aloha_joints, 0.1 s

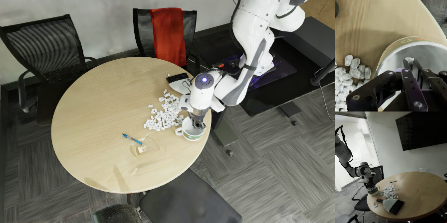R joints 30 33 -7 -118 7 148 13, 534 225 65, -4 -1 -100, -6 100 -1, 10. Camera 864 583 897, -24 -50 -83, -90 43 0
[0.518, 0.575, -0.121, -2.052, 0.116, 2.583, 0.234, 0.12]

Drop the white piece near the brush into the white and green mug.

[0.528, 0.627, -0.120, -2.010, 0.114, 2.625, 0.249, 0.00]
